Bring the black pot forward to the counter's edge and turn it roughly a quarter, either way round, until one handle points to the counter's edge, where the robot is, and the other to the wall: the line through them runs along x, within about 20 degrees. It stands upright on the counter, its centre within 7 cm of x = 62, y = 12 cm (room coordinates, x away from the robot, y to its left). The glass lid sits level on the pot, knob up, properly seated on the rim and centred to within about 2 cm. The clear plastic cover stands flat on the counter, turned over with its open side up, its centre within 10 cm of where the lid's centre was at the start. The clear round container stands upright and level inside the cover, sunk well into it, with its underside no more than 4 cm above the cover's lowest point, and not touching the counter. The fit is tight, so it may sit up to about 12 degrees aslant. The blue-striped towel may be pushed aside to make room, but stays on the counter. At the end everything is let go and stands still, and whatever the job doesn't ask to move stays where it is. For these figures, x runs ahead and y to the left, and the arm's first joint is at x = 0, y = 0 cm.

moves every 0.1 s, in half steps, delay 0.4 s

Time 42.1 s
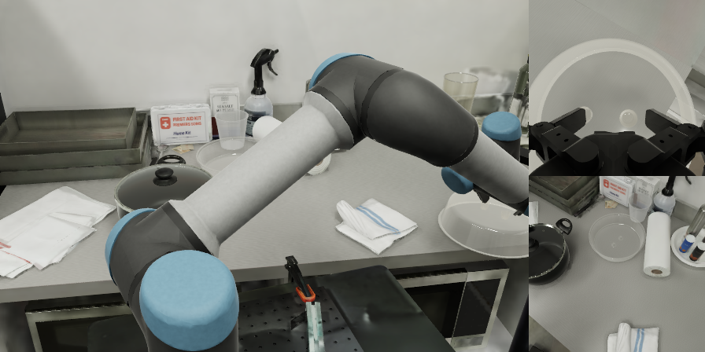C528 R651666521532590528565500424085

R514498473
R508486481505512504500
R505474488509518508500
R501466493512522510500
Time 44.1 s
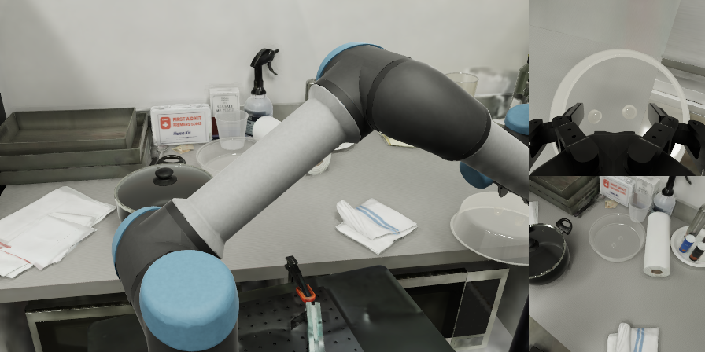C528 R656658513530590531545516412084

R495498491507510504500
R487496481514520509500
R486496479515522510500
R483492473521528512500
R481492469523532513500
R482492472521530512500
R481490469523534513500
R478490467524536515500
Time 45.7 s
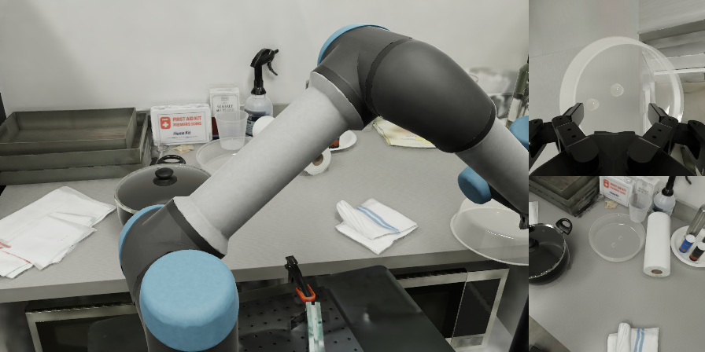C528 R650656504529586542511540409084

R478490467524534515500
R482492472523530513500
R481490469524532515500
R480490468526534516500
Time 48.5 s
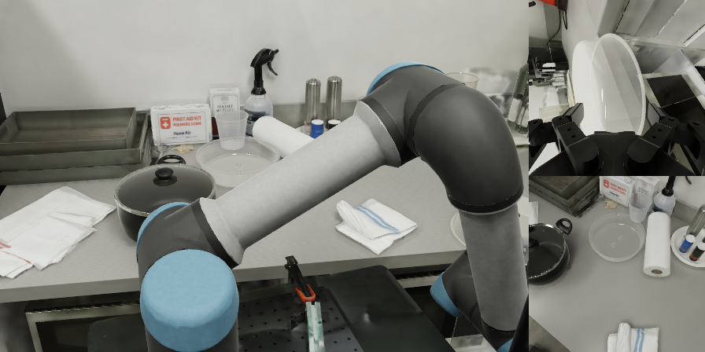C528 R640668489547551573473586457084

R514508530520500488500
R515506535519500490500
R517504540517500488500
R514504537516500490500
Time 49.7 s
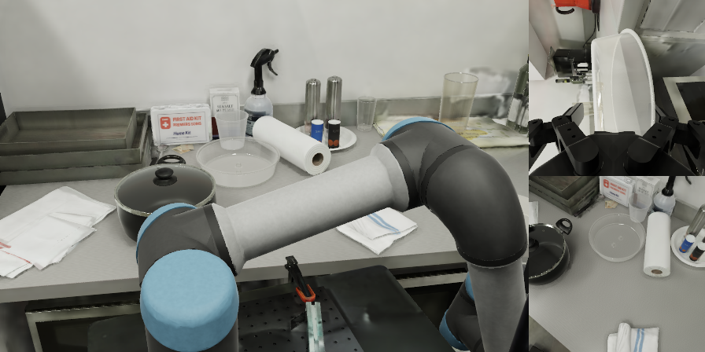C528 R644669495552524582487597480084

R502458504508498494500
R502454504509498495500
R503450505511498493500
R503446505511498493500
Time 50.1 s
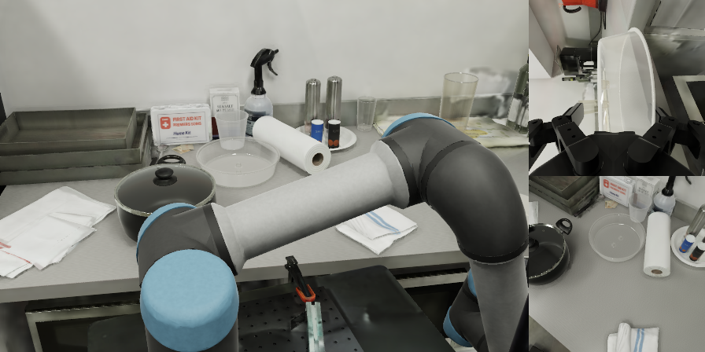C528 R644664496552520583489598483084

R503444505511498493500
R503444505511498493500
R503450505509498492500
R505450507512498492493
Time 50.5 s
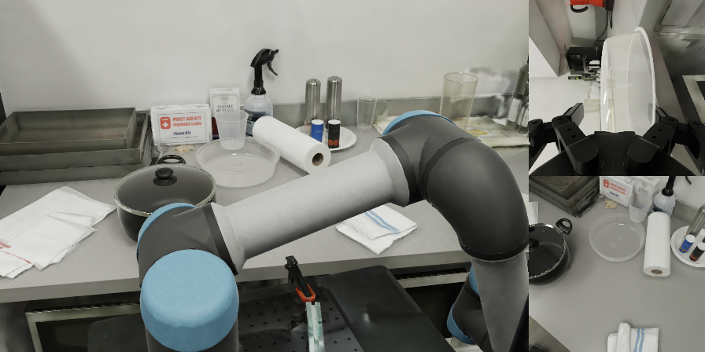C528 R644659496551517584491599486084

R504448508513496490493
R504446508516496490493
R504446508516496490490
R504446508516496490500
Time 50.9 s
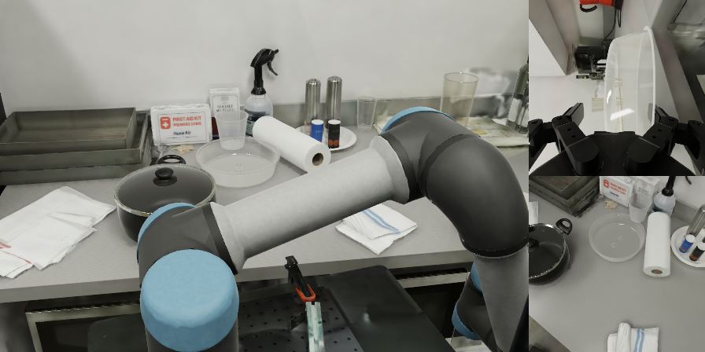C528 R644653497551512585493599490084

R504454508515498491500
R505456509517498488482
R505456512520496488485
R506456515524496486485
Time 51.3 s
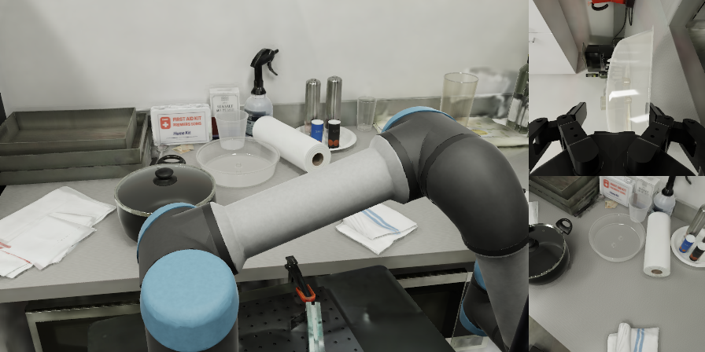C528 R644647498550505586497600496077

R503460515524496486485
R504462521527496486479
R505464525528496484482
R507464526530496483482
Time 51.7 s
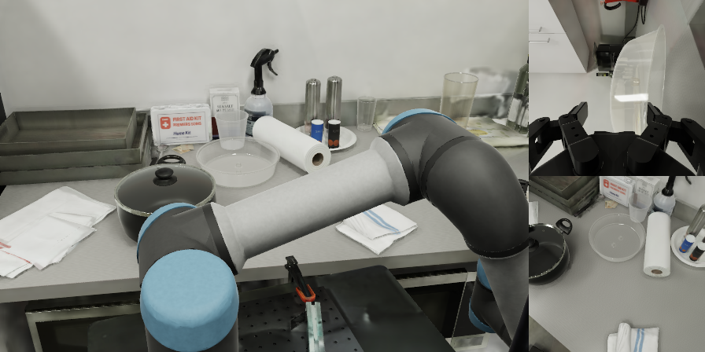C528 R645641498550497587502600503068

R505472525524496486482
R507474526524496486479
R507474529526496487484
R510474532527498486484
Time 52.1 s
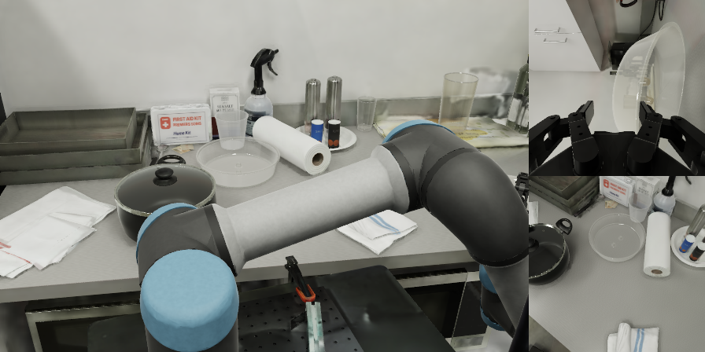C528 R646635500548484586507599514053

R511476534526498487460
R511480534522498489470
R511484534518498491474
R509488530514498493474
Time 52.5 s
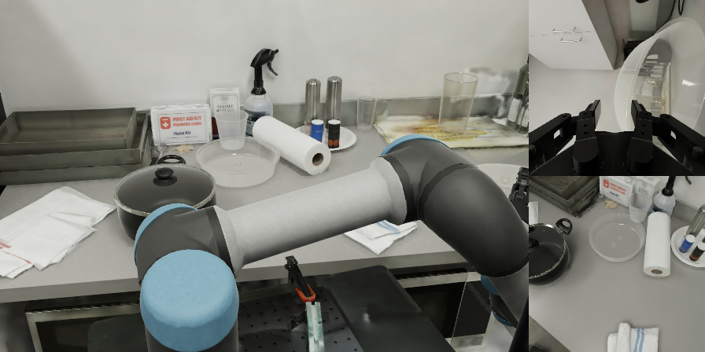C528 R647631503545473585513596524035

R507482526509500495487
R505474522505500497491
R503468518503500500492
R503462515500500500492
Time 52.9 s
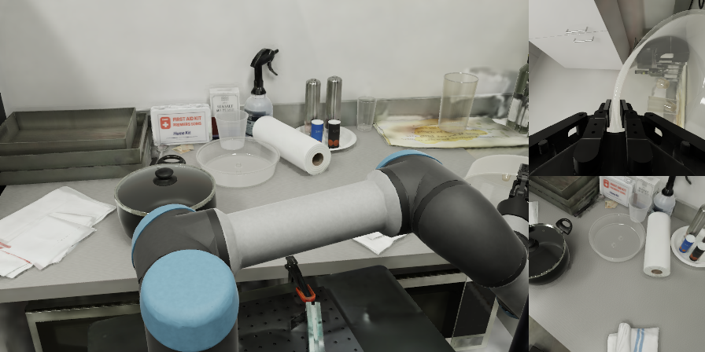C528 R649628507543463582517593533011

R503456515
R501458514
R501468511
R500478510
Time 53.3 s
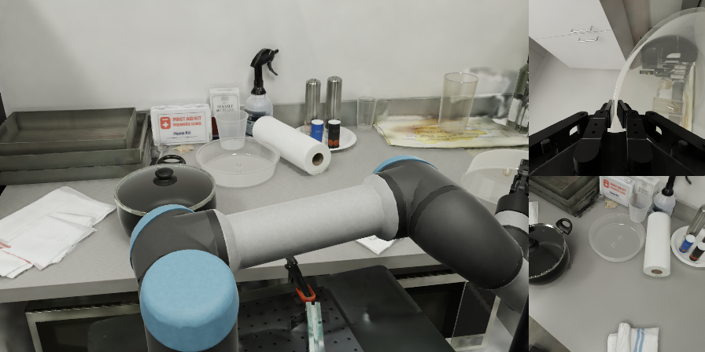C528 R650625509543460581519592536008

R498488506
R498494506
R496496505
R496496505
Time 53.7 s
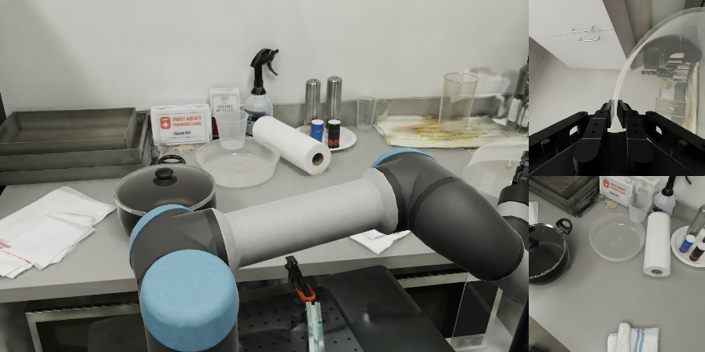C528 R651621510543460581519592535008

R496498505
R497498503
hold
hold
hold
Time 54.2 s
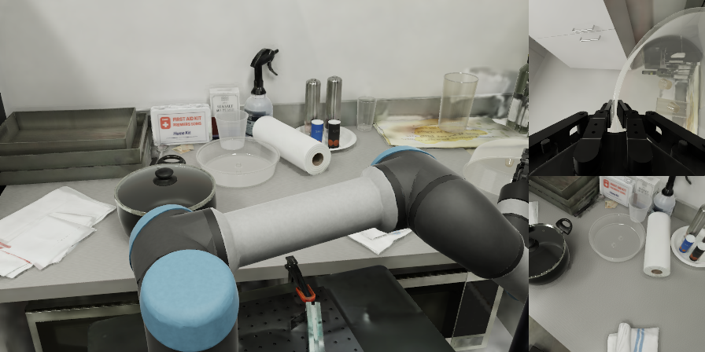C528 R651620511543460581519592535008

hold
R502498501
R504490511499500504492
R509478523498500509492
R513462541496502515492
R516448560492502522492
R516436575489504530492
R513428591485504534492
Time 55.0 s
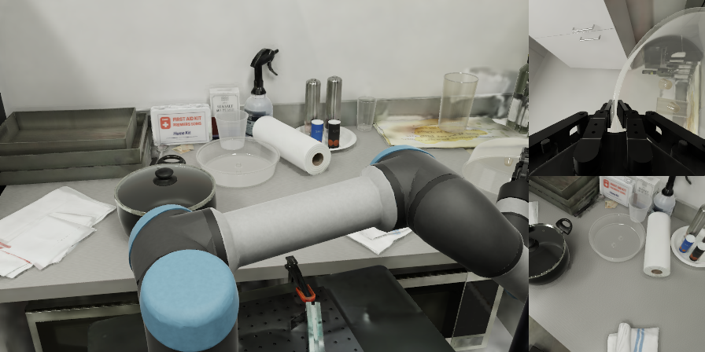C528 R651619511543460581518592535008

R508424604481504539492
R497422614476506542492
R482424623470506546492
R464430626465506549492
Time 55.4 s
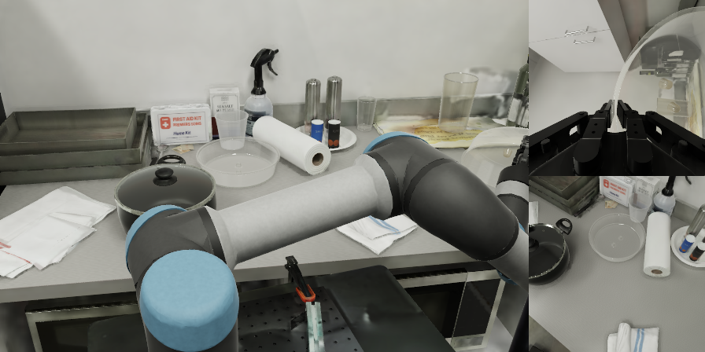C528 R653613518547466582511594533008

R444440625459506550492
R421450619454504550492
R397462610448502551492
R373474595444500550492
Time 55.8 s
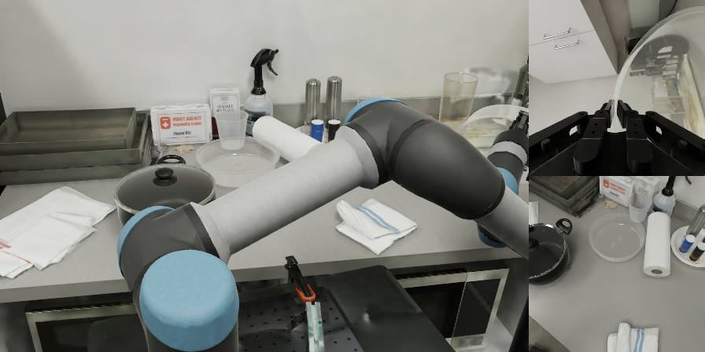C528 R653604531553482583495597524008

R350486579439500546492
R331496558436498543492
R313506536434496539492
R300512514434494536492
